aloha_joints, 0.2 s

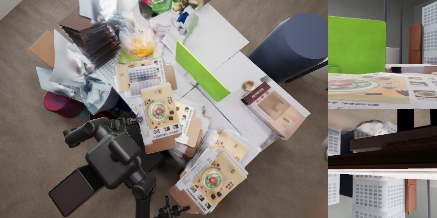R joints 54 -40 -4 -58 29 -18 -69, 45 -638 48, 90 -43 -6, 5 -3 100, 14. L joints 57 19 0 -122 -87 -12 31, 224 155 143, 91 -42 1, 0 -1 -100, 45. Camera 253 -105 1484, 13 14 -98, 75 -66 0
[0.989, 0.328, -0.003, -2.135, -1.523, -0.208, 0.536, 0.43, 0.946, -0.701, -0.076, -1.013, 0.506, -0.316, -1.207, 0.13]

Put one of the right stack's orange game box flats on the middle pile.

[0.989, 0.328, -0.003, -2.135, -1.523, -0.208, 0.536, 0.42, 0.851, -0.739, -0.006, -0.791, 0.559, -0.460, -1.283, 0.26]
